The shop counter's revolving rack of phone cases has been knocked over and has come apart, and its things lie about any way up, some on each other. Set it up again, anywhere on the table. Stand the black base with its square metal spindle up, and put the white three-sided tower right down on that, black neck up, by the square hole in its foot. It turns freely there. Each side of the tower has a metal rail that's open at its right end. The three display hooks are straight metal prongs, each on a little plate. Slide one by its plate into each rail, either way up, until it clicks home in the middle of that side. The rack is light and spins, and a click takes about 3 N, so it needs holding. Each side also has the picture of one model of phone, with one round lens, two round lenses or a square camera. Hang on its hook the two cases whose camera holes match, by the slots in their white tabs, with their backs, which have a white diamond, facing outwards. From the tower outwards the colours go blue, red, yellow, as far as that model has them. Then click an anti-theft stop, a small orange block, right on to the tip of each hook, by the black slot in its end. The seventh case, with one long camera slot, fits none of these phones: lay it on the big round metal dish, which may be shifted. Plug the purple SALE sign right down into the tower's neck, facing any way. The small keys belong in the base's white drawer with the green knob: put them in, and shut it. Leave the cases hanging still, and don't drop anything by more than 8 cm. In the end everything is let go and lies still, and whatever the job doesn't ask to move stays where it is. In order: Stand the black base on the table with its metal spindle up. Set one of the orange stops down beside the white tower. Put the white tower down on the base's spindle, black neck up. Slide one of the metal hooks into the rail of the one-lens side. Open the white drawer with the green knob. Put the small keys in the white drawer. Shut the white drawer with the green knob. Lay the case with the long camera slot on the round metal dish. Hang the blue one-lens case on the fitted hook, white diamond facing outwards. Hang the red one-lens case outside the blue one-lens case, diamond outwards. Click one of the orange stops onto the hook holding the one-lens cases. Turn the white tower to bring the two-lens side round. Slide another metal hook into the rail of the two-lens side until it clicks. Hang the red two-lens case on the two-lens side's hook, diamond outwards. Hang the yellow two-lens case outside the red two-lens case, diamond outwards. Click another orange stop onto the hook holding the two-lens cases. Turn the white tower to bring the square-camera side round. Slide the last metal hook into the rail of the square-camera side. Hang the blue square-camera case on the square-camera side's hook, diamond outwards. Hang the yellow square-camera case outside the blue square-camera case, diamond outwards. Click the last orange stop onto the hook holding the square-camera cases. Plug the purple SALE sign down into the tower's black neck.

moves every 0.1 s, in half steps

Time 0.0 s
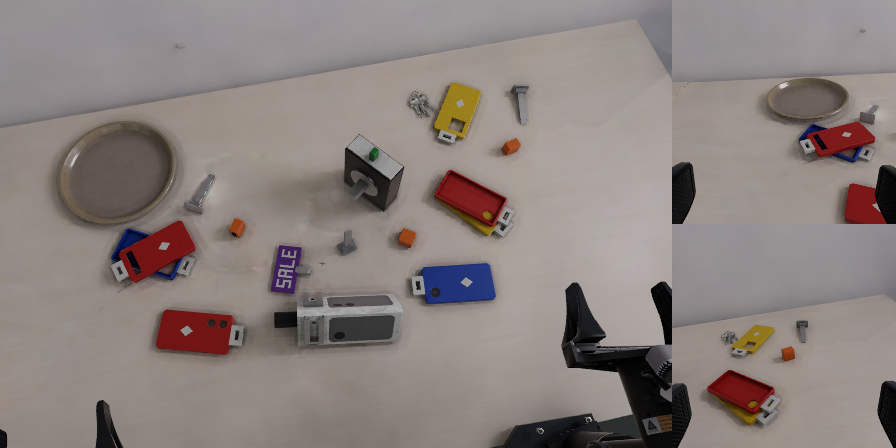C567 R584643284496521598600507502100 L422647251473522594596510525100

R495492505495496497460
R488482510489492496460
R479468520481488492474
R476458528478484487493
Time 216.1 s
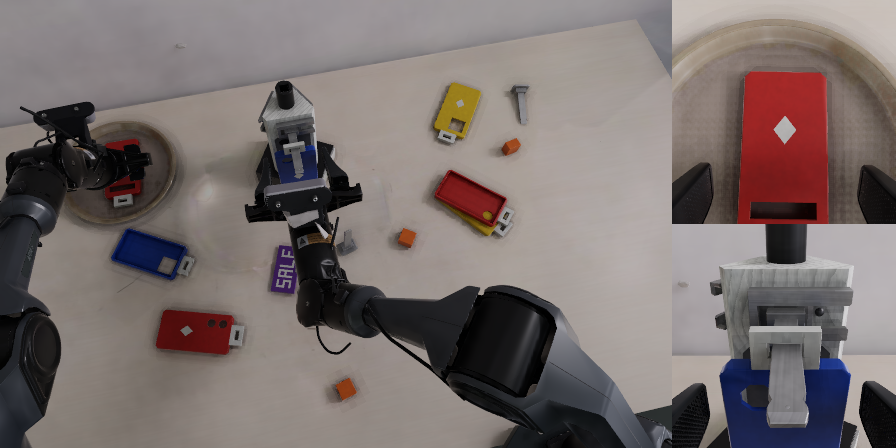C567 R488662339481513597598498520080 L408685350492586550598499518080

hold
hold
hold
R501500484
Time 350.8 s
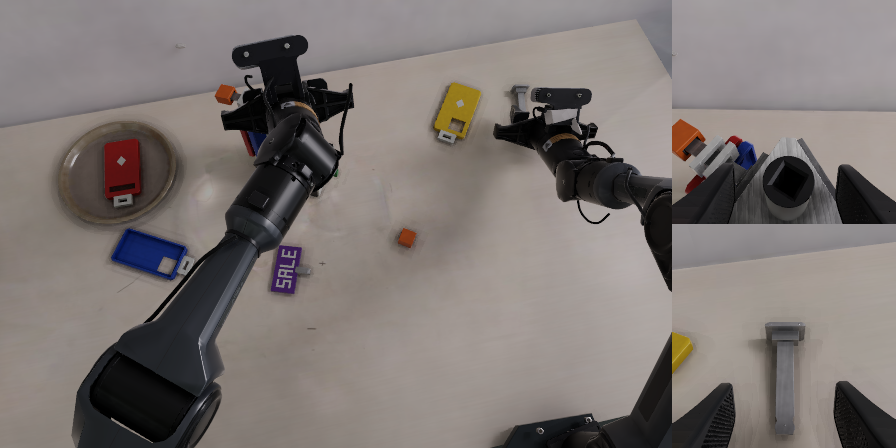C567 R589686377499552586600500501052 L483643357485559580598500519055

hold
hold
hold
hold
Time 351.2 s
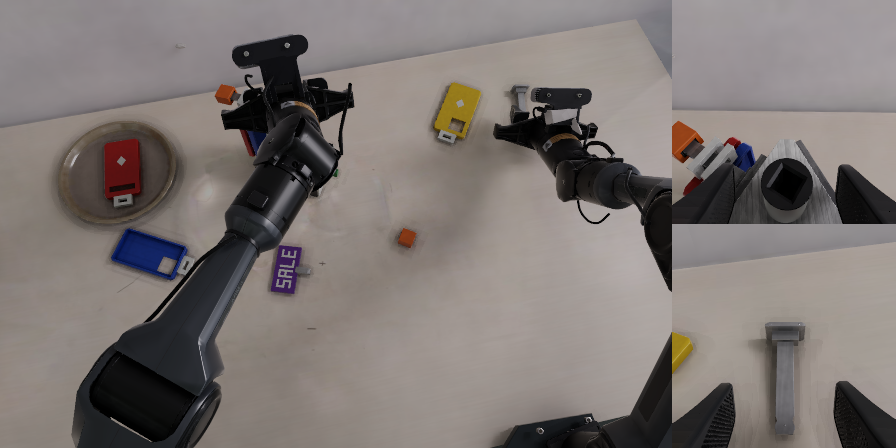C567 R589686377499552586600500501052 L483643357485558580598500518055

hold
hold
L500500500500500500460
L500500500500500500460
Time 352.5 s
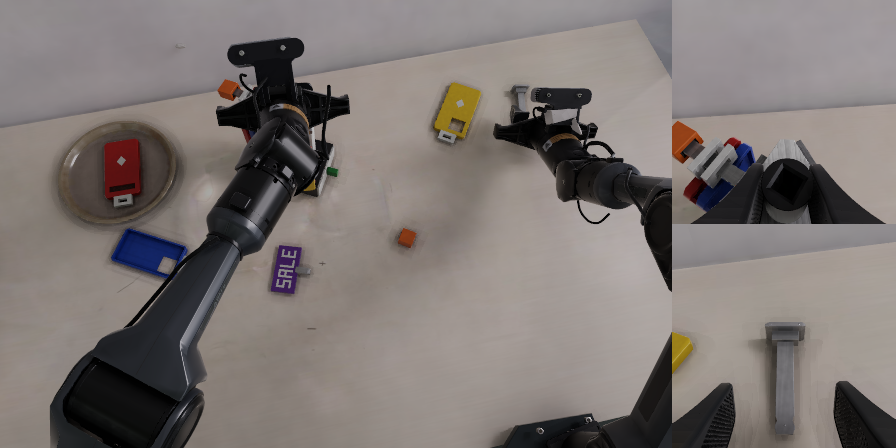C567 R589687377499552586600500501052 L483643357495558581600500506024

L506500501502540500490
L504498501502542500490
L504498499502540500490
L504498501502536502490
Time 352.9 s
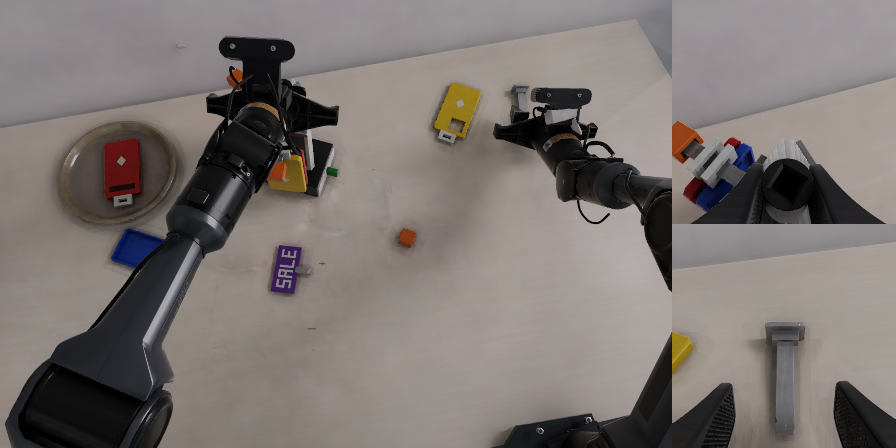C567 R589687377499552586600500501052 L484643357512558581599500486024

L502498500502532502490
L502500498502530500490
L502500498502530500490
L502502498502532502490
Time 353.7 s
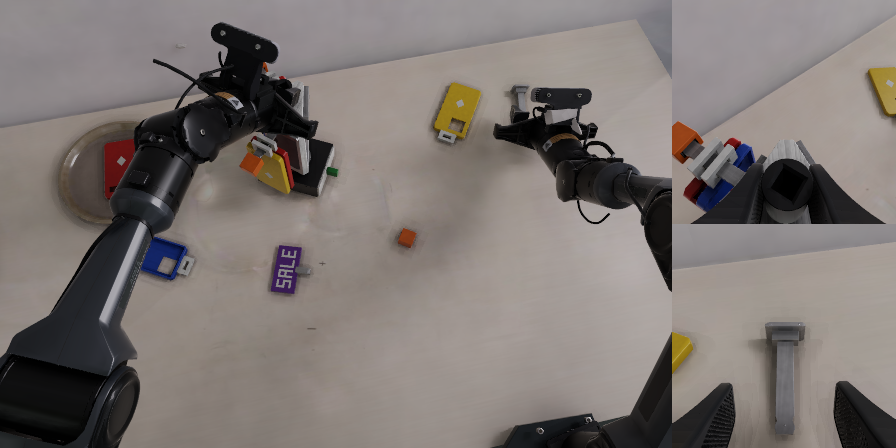C567 R589687377499552586600500501052 L485643357543558569585500448024

L505500495502548502490
L507500495502550502490
L508500493502550502490
L508500493502534500490
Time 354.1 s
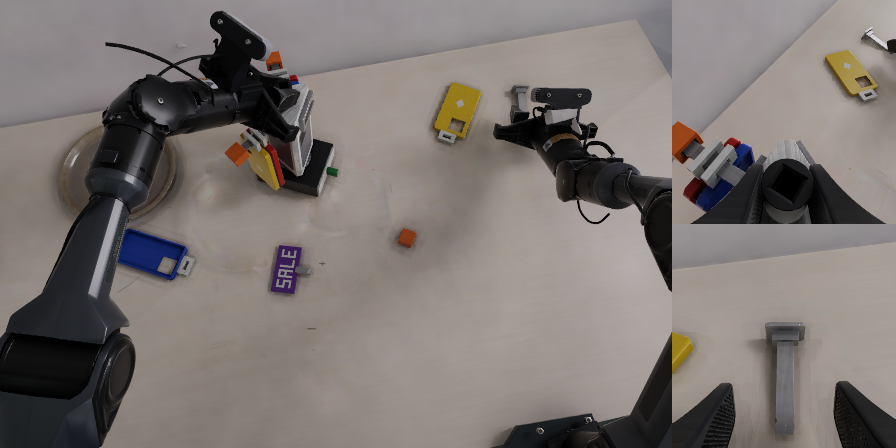C567 R589687377499552586600500501052 L486643357559558556569500428024

L505500495502518500490
L503500496500508500490
L504500499
L505500497
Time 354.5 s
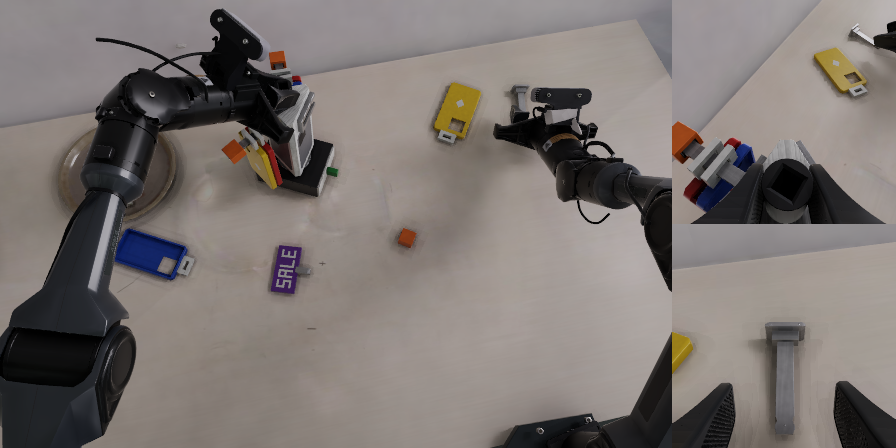C567 R589687377499552586600500501052 L486643357562558553565500424024

L505500497
hold
hold
hold
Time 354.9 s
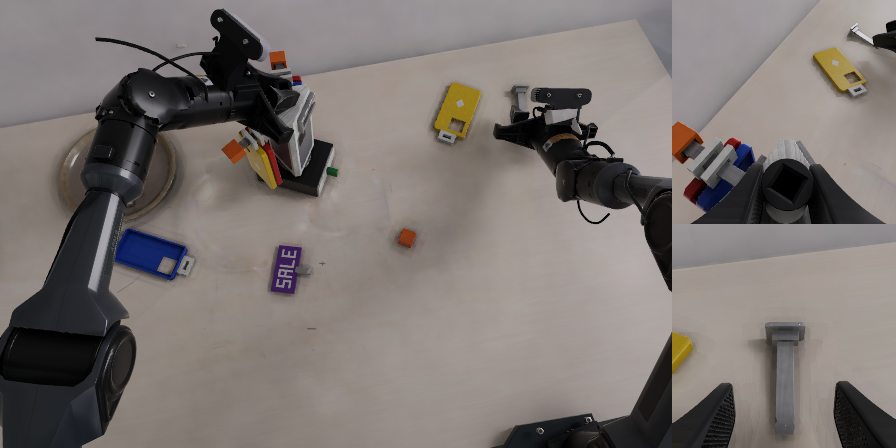C567 R589687377499552586600500501052 L486643357562558553565500424024

hold
hold
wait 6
R497504516500502500481
R496510530500502500481
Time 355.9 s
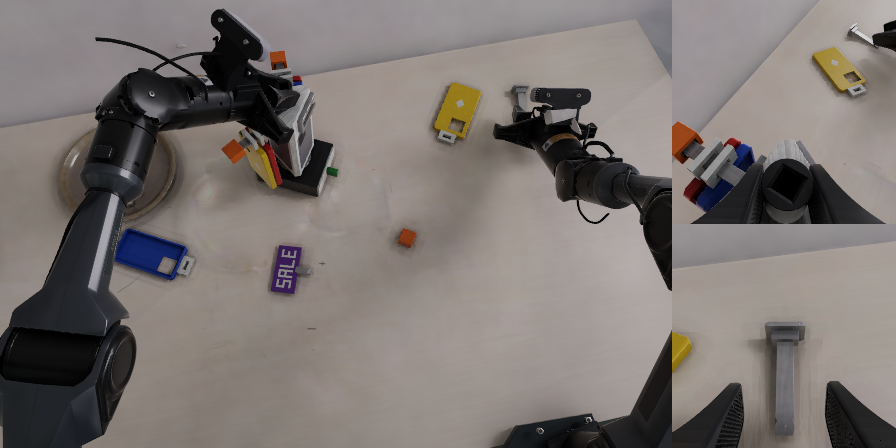C567 R590687378500552586600500501039 L486643356562558553565500424024

R494514538500502500491
R495514536
R495510523
R494508521
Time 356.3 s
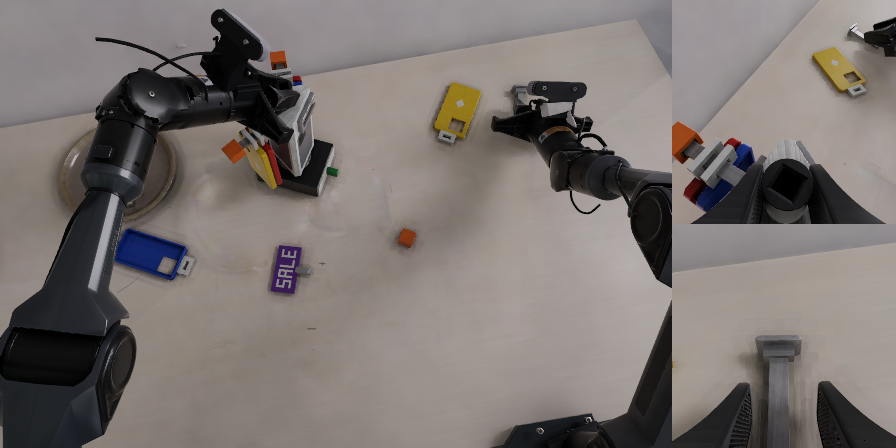C567 R590690382501551586600500499034 L486643356562558553565500424024

R492508521
R492506521
R493504515
R493504515
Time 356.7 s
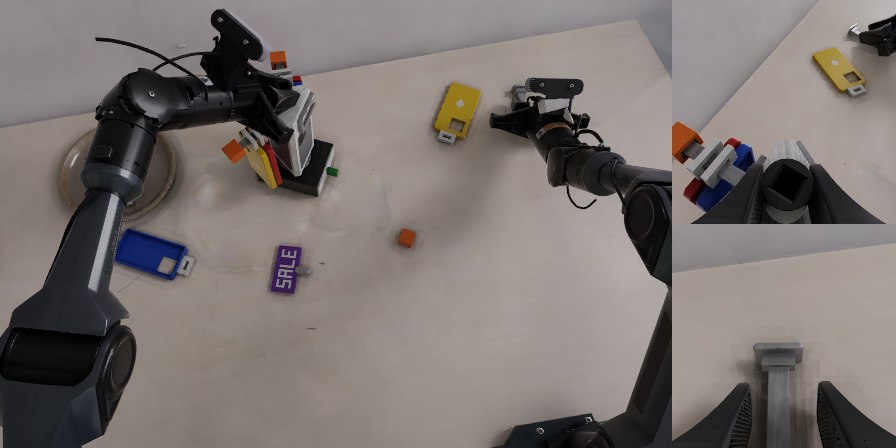C567 R590691385501551586600500499034 L486643356562558553565500424024

R493504515
R492506517
R492506517
R491504512
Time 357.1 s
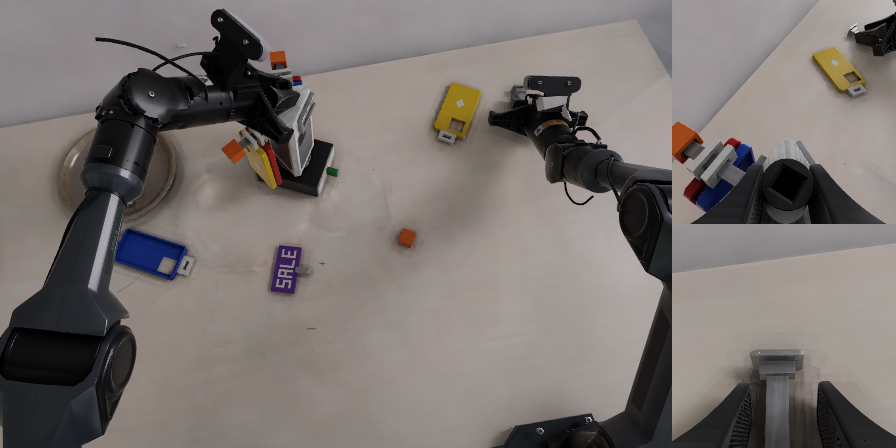C567 R590692387501551586600500499034 L486643357562558553565500424024

R492500507
R491498504
R491498504
R491498504
R493498505
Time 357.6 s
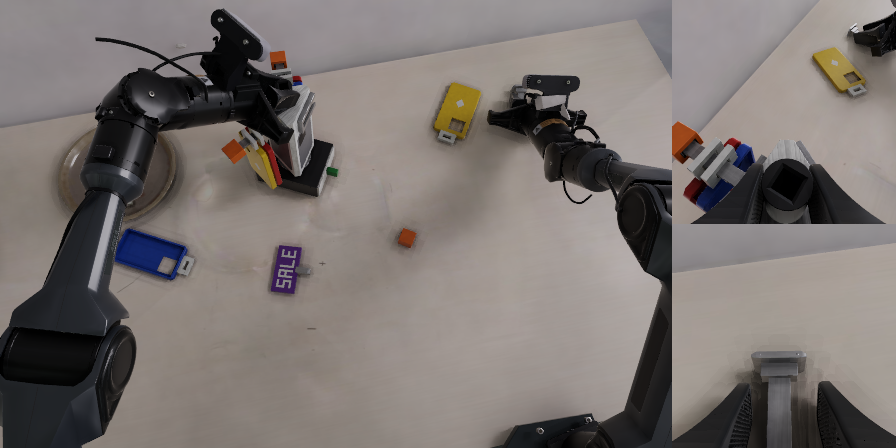C567 R590692388501552586600500499034 L486643357562558553565500424024

R493498503
hold
hold
hold
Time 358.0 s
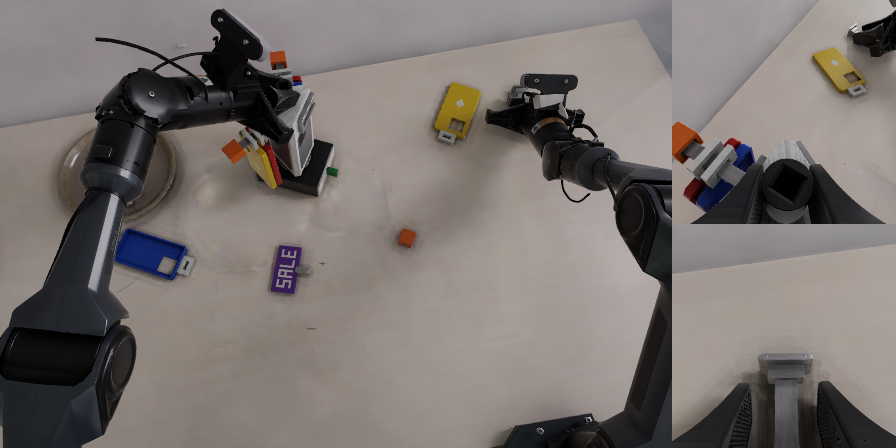C567 R589692388500552585600500500034 L486643357562558553565500424024

hold
hold
R502500500502500500466
R502500500502500500466
R500500500502500500481
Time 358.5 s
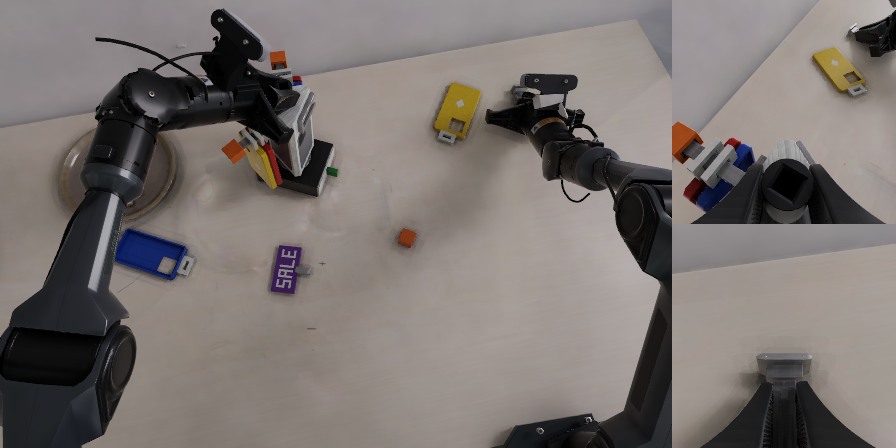C567 R589692388500552585600500500011 L486643357562558553565500424024

R500498500502500500489
R502498500502502500489
R500498500502500500489
R498484500
R496470499500498500490
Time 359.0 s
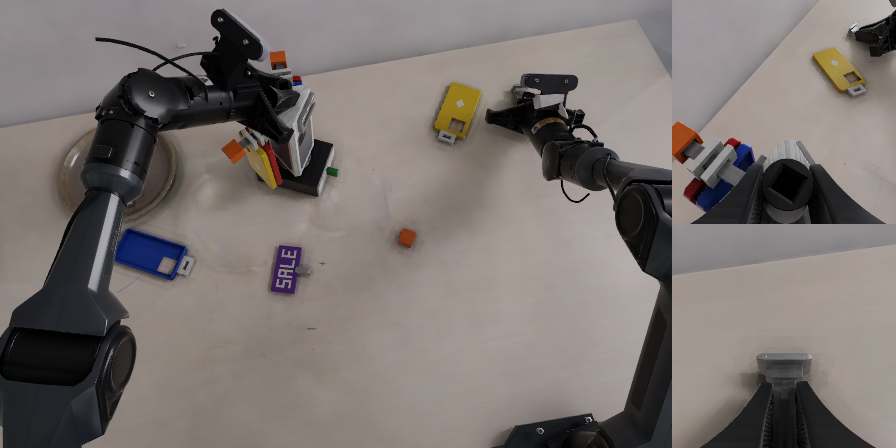C567 R589692388501552586600500499011 L486643357562558553565500424024

R496450497
R498432498
R493422496493498494490
R489422494488496491490
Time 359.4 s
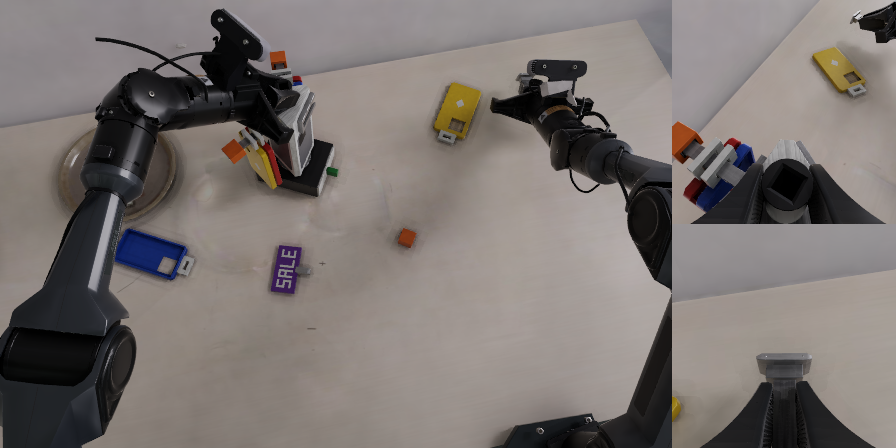C567 R589684388500552586600500500011 L486643356562558553565500424024

R468438489479486485490
R450452486473480484490
R430466481471472484490
R419476477470466486490
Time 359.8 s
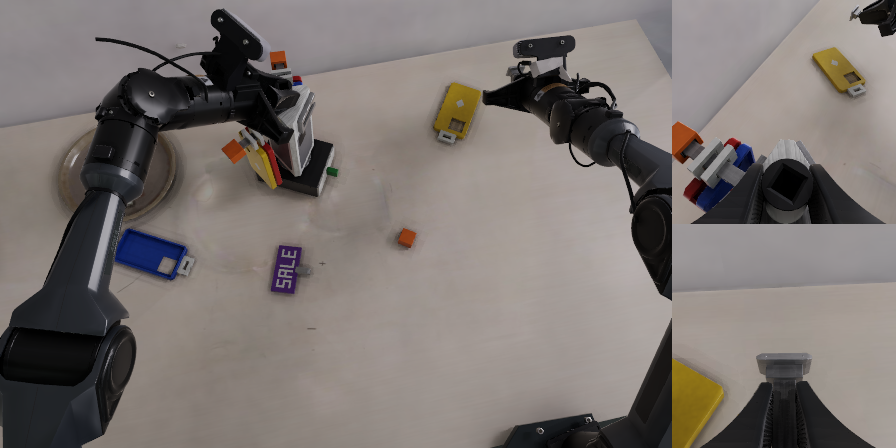C567 R583677387498563578599492509011 L486643356562558553565500424024

R439482481479472492490
R435478480484470499490
R428474481485468501490
R436472483488470500490
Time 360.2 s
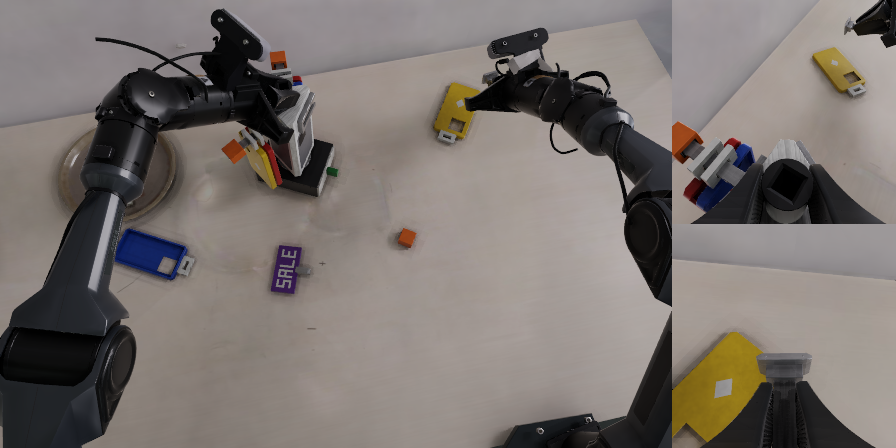C567 R571676384487573568595491529011 L486643356562558553565500424024

R428468481489468502490
R419466477491466502490
R427468479493468503490
R421464477495466505490
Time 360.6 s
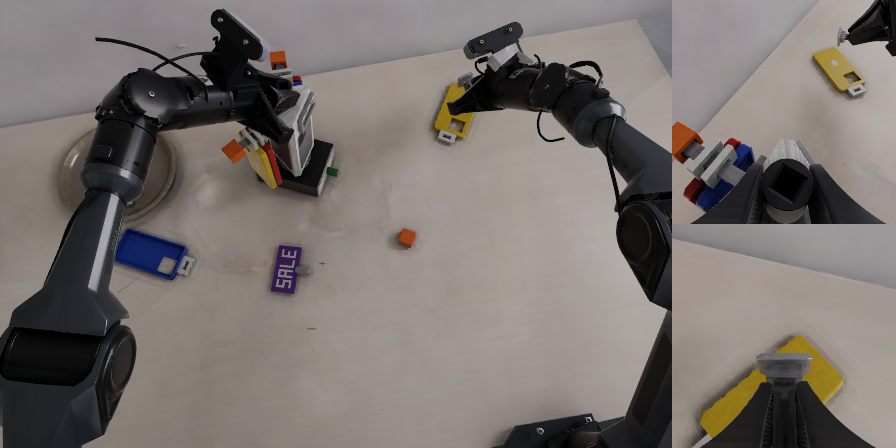C567 R560674381475576560589494545011 L486643356562558553565500424024

R417462475494464507490
R425464476496468507490
R422462474498466508490
R418460471498462508490
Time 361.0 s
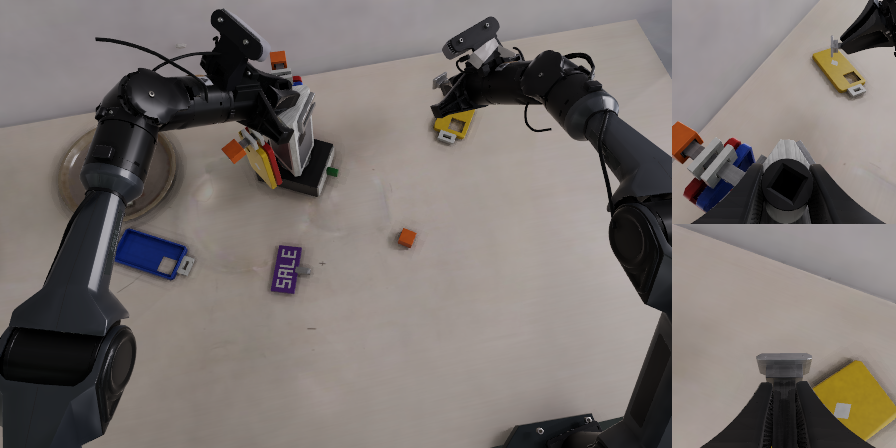C567 R549670378463576554580497560011 L486643356562558553565500424024

R426462472500466508490
R423460470500464508490
R419462467500462508490
R427464468500466508490
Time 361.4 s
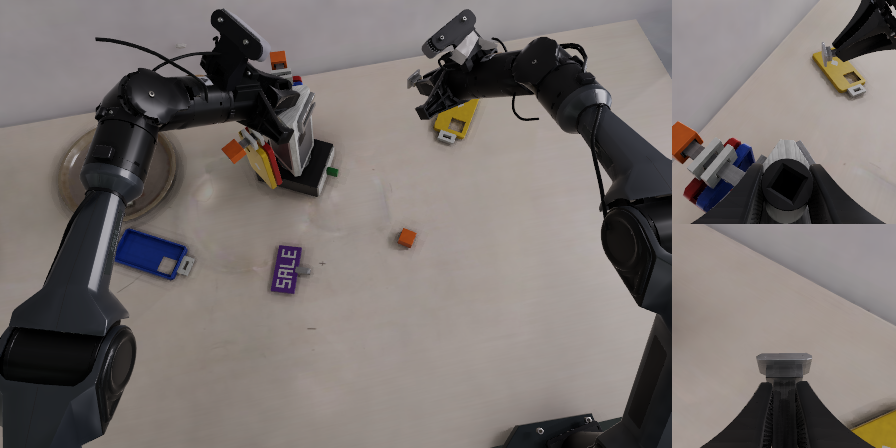C567 R537664375451573547568499573011 L486643356562558553565500424024

R424466464502464511490
R422466461502464511490
R428468465502466511490
R424464462504466511490
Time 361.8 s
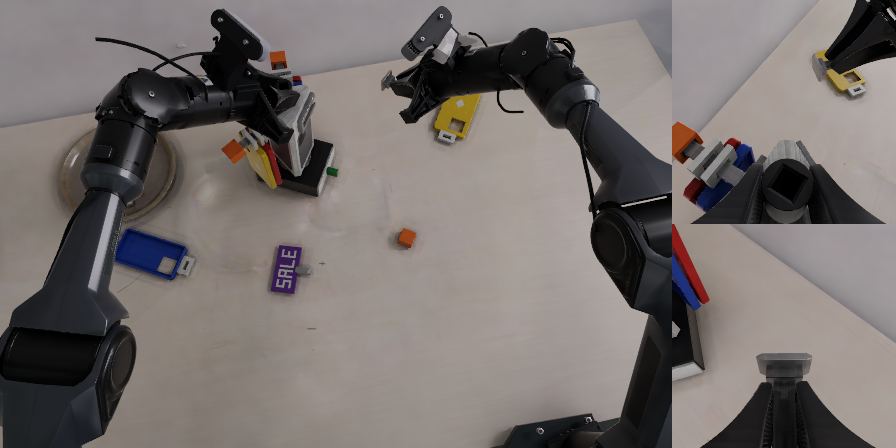C567 R526659372440570539555500584011 L486643356562558553565500424024

R421460459506464511490
R425462460506466511490
R428466463504470511490
R435472468502474509490
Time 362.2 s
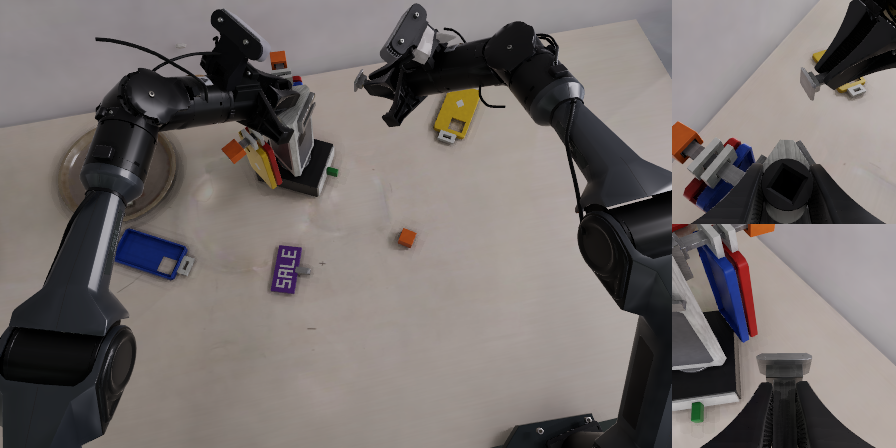C567 R515654368431565533542498591011 L486643356562558553565500424024

R443478472500478508490
R452480474501482506490
R459486479499488504490
R466488485499492504490
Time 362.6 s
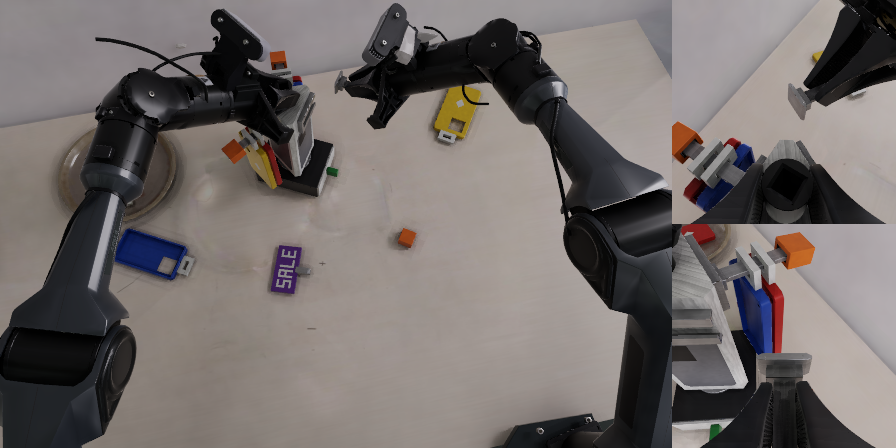C567 R508652366428563529535497594011 L486643356562558553565500424024

R470492488497494504490
R474494488496496501490
R476494489
R476496489
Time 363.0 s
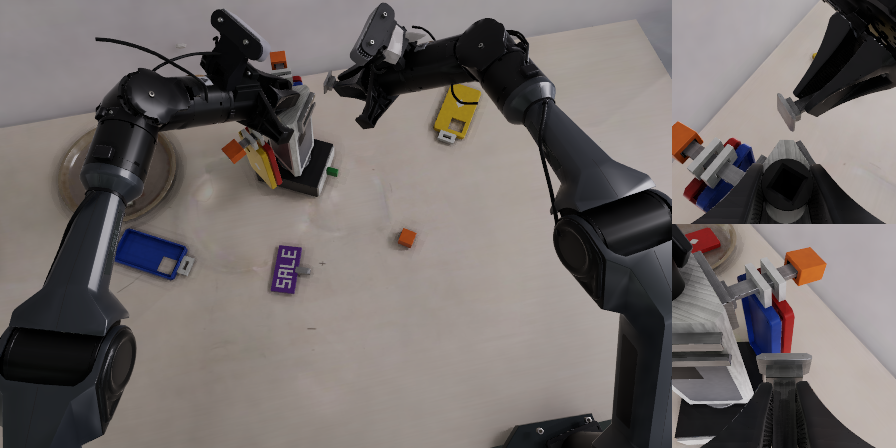C567 R504652366427562528535498594011 L486643356562558553565500424024

R478498489
R484498489
R490498490
R494496491
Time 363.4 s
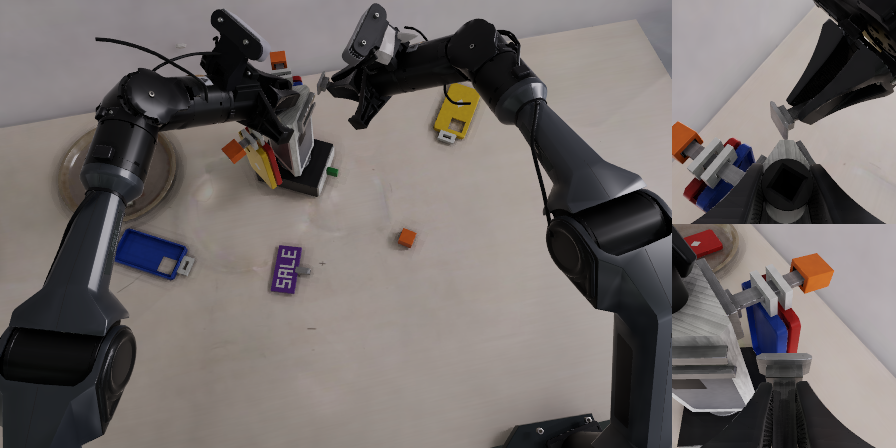C567 R502652366427562528535498594011 L486643356562558553565500424024

R496496489
R496496489
R496496489
R498496491
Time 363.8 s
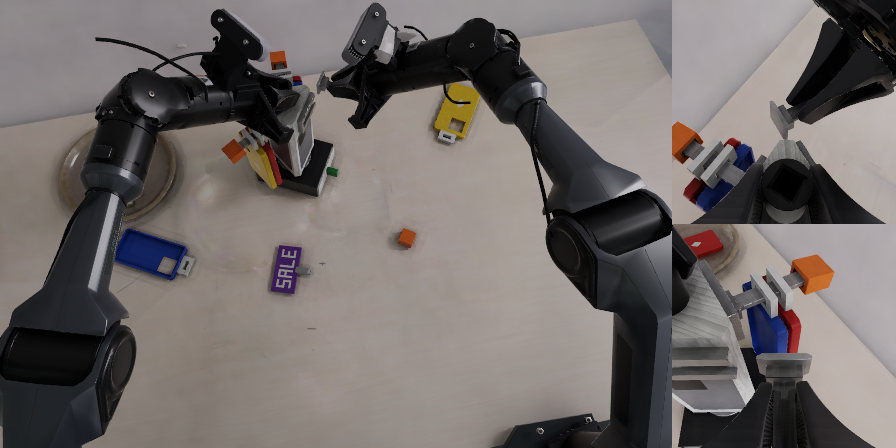C567 R502652366427562527534499594011 L486643356562558553565500424024

R497496493
R499498496
hold
hold
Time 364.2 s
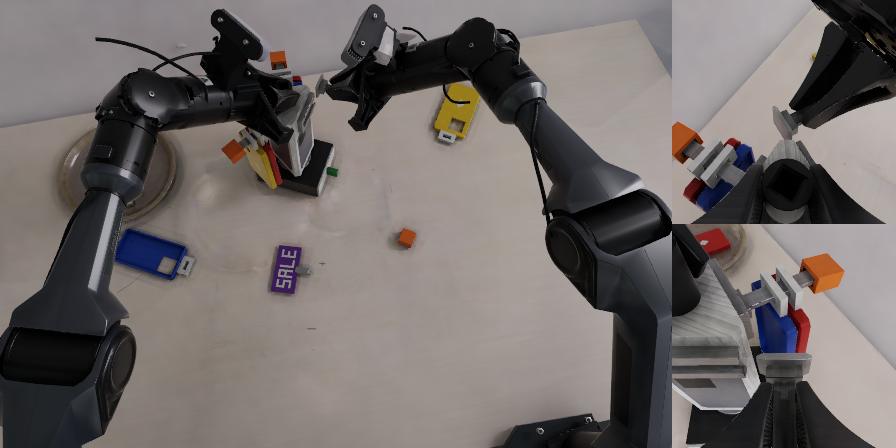C567 R502652364427563526533500594011 L486643356562558553565500424024

hold
R496498497
R493498492
R492498490
R493498492
R498494500
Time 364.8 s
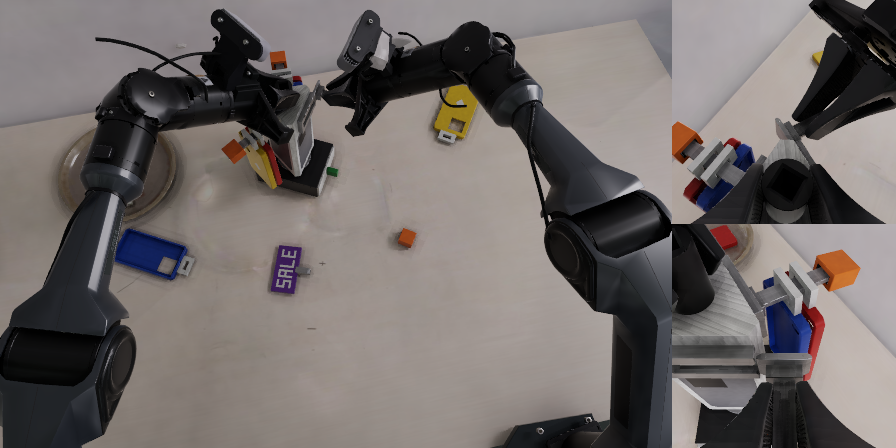C567 R501653363427564524532501595011 L486643356562558553565500424024

R501492504
R501492504
R501492504
R501492504
R499494504
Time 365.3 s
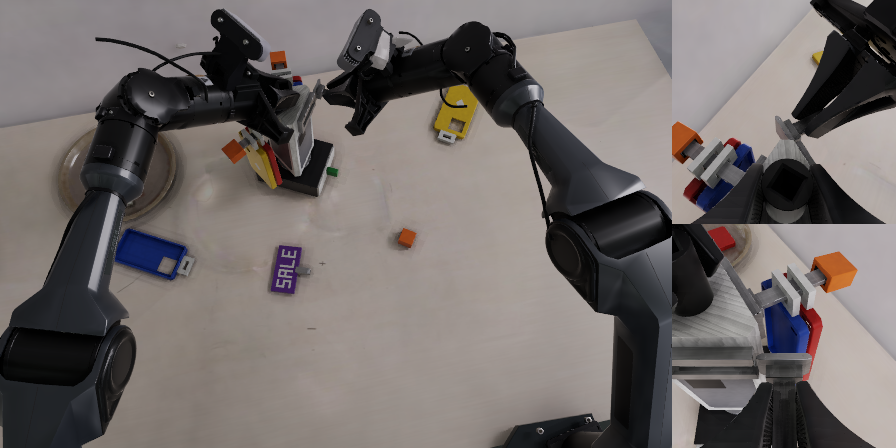C567 R501652363427563525532500595011 L486643356562558553565500424024

R500496502
hold
hold
hold
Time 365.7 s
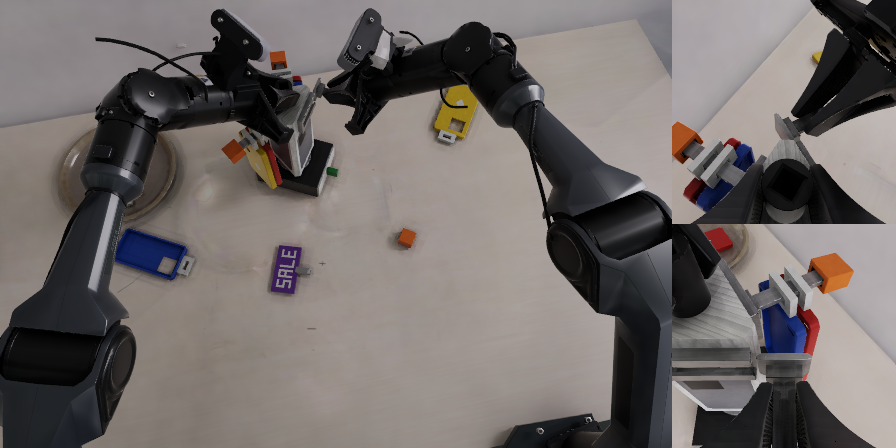C567 R501652363427563526533500594011 L486643356562558553565500424024

hold
R498498500
R498498498
R498498498
R497498495
R499498496
R499498496
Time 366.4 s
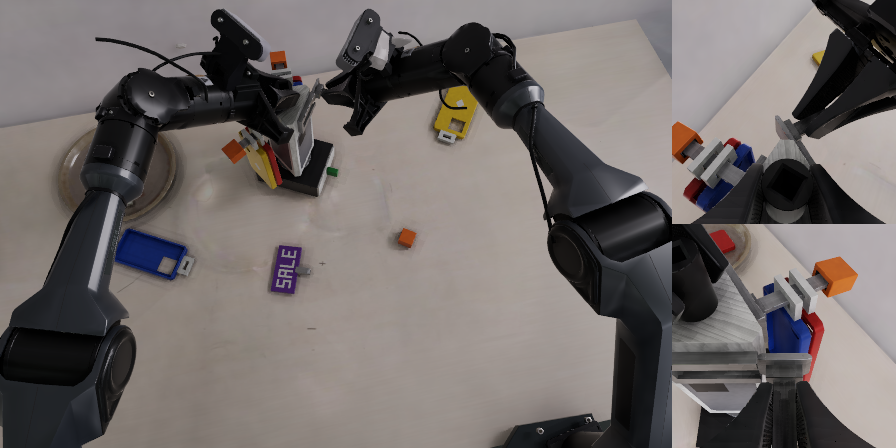C567 R500652362427563526533500594011 L486643356562558553565500424024

R497500493
R496500489500496500490
R496500491
R495498493
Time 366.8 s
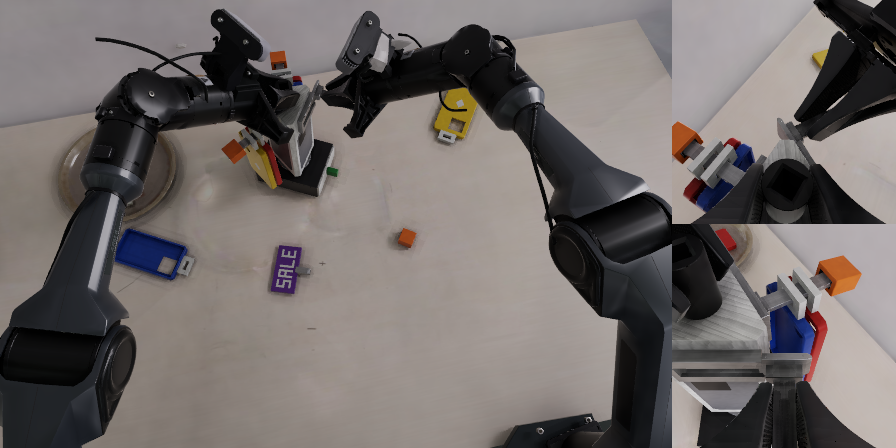C567 R500652362427563526533499595011 L486643356562558553565500424024

R495498493
R495498493
R497498493
R497498493
R497498493
R497498495
R497498495
R496498497
R498498498
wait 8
R495498493
R495498487
R492500482
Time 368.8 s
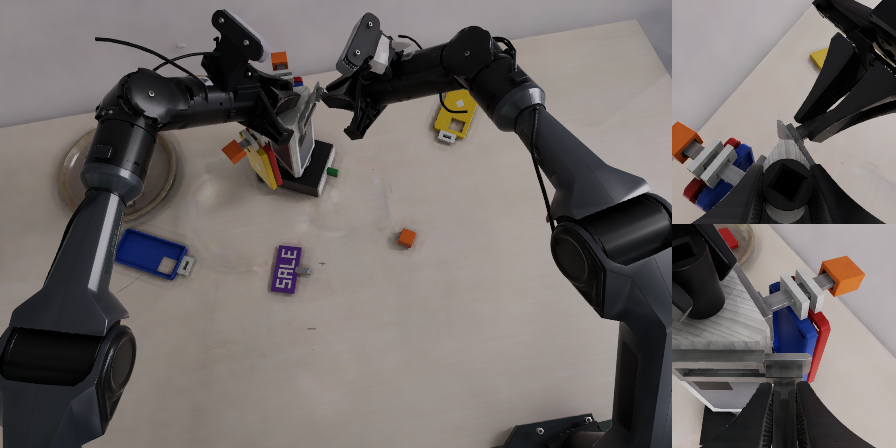C567 R500652360427563525532500595011 L486643356563558552564500423024

R490498480502496500490 L497500504
R493498484 L497500504
R493500484
R492498482
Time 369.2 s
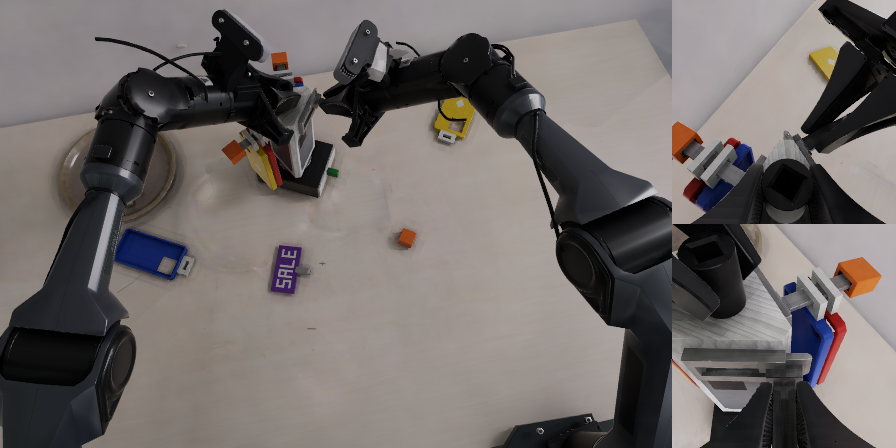C567 R500652358427563526532499595011 L486643356563558552564500423024

R488498477500496500490
R486500470 L497500504
R483500466 L497500504
R479500461 L497500505
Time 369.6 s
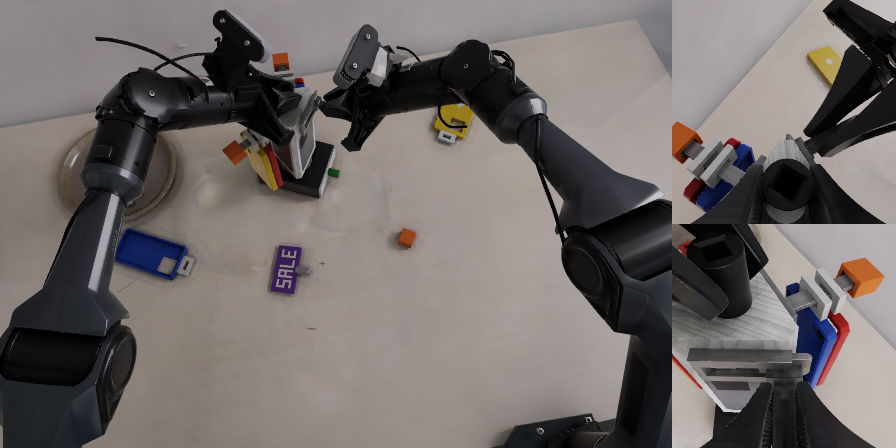C567 R499652356427563526533498595011 L487643356563558551564500423024

R479500461498494500490 L497500505
R482498468 L497498505
R485500472500500500490 L497500504
R488500477 L497500504
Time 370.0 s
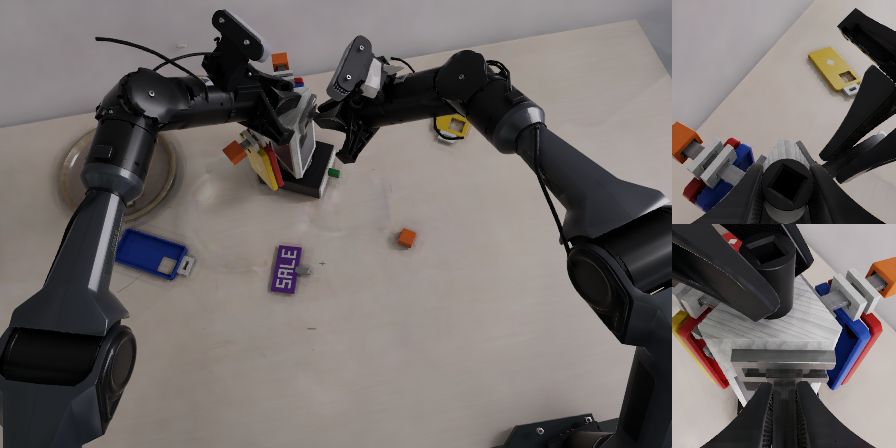C567 R498652352427563525532500595011 L486643356563558552564499423024

R489498485
R493498492
R496498497
R496500497
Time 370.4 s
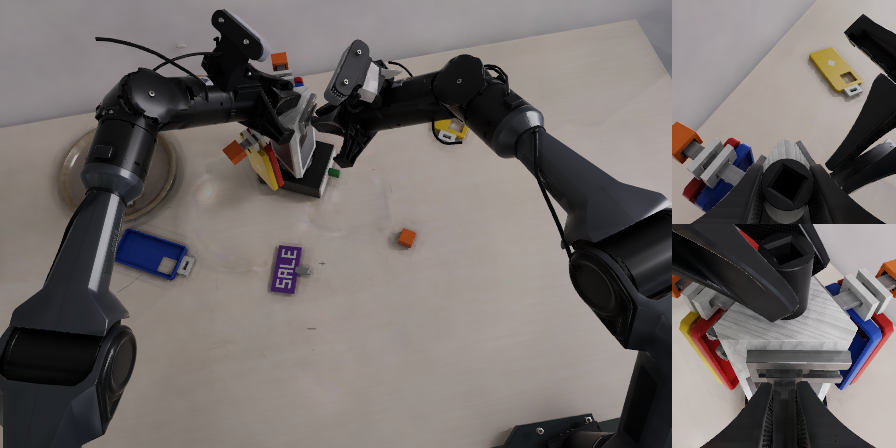C567 R497652350426563525532500595011 L486643356563558552564499424024

R496500497
R496500497
R496500497
R496500497
R496500497
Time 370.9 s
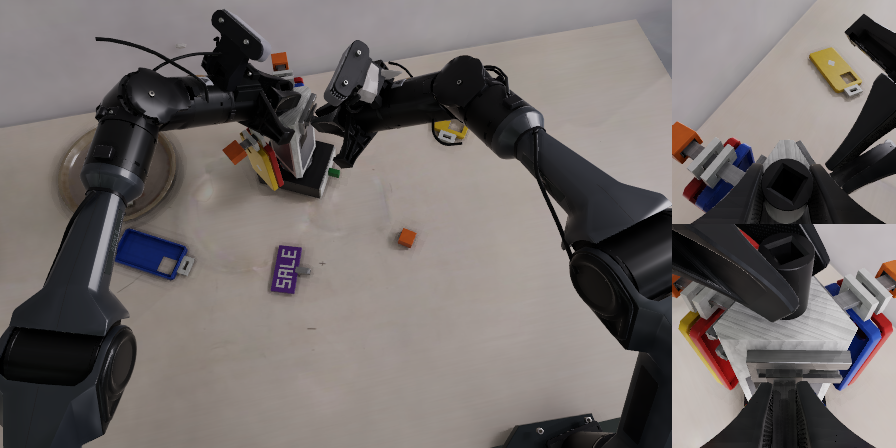C567 R497652350427563526532499595011 L486643356563558552564499423024

hold
R496498497
R496500497
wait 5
R497500495498506500490 L500498500500498500540
R495500493498512500490 L500500500500498500540
R497502493498524500490 L494492491498500500540
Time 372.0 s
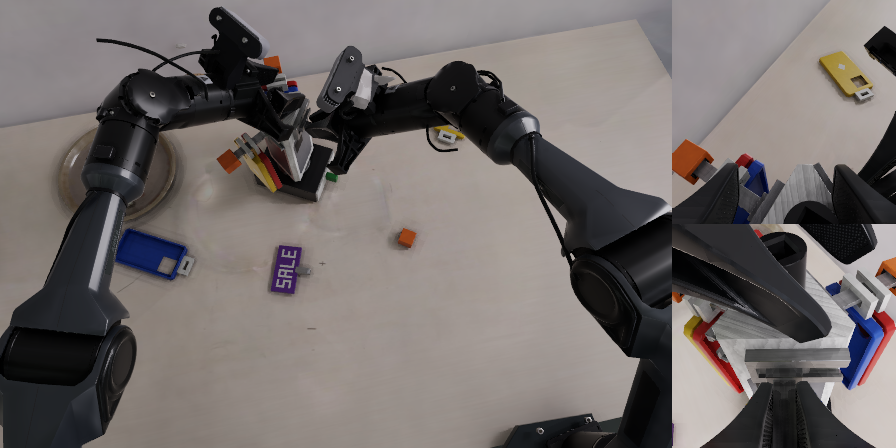C567 R495651348426563525531499595011 L485642358561557555566502425051

R507506504498536500490 L490486471494504499529
R515506517500532500490 L480474459494506499514
R521504529502524498490 L471460453494506499505
R526504532502516498490 L465452444494504499500
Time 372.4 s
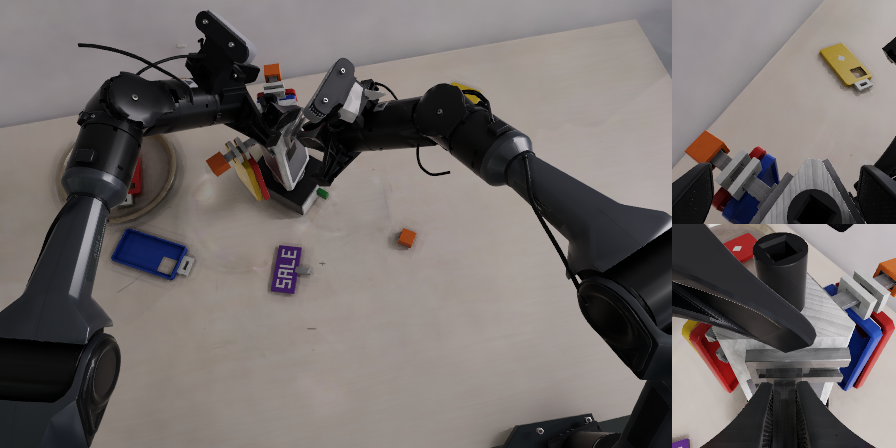C567 R492651344429563531541501591011 L481640354560558555566503425079

R526506532502512498490 L462454435493506503500
R526506532502512498490 L463476423489508512500
R526506532502512498490 L467498413485510521500
R523504529502510498490 L474512419485510521500
